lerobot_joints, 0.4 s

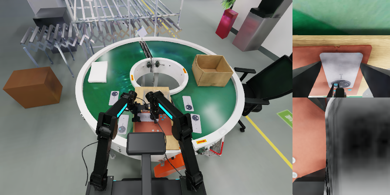R joints 27 133 118 -73 1 116, 412 -51 75, 1 1 -100, 100 1 1, 11. L joints -17 130 106 -59 25 70, 427 48 71, 1 -42 -91, 100 1 0, 74. Camera -104 27 922, 64 -2 -76, -1 -100 2
{"right_j1.pos": 27.2, "right_j2.pos": 133.4, "right_j3.pos": 118.2, "right_j4.pos": -73.4, "right_j5.pos": 0.9, "right_j6.pos": 115.6, "right_grip.pos": 13, "left_j1.pos": -17.0, "left_j2.pos": 129.5, "left_j3.pos": 106.4, "left_j4.pos": -59.0, "left_j5.pos": 24.9, "left_j6.pos": 70.4, "left_grip.pos": 88}

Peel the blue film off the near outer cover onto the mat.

{"right_j1.pos": 26.9, "right_j2.pos": 133.7, "right_j3.pos": 121.2, "right_j4.pos": -76.9, "right_j5.pos": 1.0, "right_j6.pos": 114.6, "right_grip.pos": 0, "left_j1.pos": -17.0, "left_j2.pos": 129.5, "left_j3.pos": 106.4, "left_j4.pos": -59.0, "left_j5.pos": 24.9, "left_j6.pos": 70.4, "left_grip.pos": 70}
